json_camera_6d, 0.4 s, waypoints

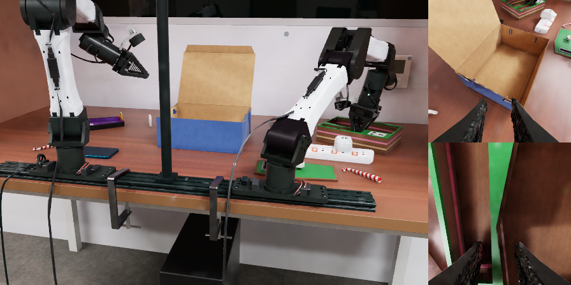R 450 -33 1158, -15 91 39, 64 -21 74, 31. L -211 -207 1114, 82 45 35, 23 30 -92, 24. Camera 367, 1 -95 -31
{"right": {"position": [0.450, -0.033, 1.158], "rotation": [-0.752, -0.362, 0.550, 0.641, -0.208, 0.739], "gripper": 0.031}, "left": {"position": [-0.211, -0.207, 1.114], "rotation": [0.526, -0.838, -0.145, 0.230, 0.304, -0.924], "gripper": 0.024}}

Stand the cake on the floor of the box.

{"right": {"position": [0.445, -0.032, 1.160], "rotation": [-0.762, -0.355, 0.542, 0.634, -0.238, 0.736], "gripper": 0.030}, "left": {"position": [-0.211, -0.206, 1.113], "rotation": [0.526, -0.838, -0.146, 0.232, 0.307, -0.923], "gripper": 0.024}}
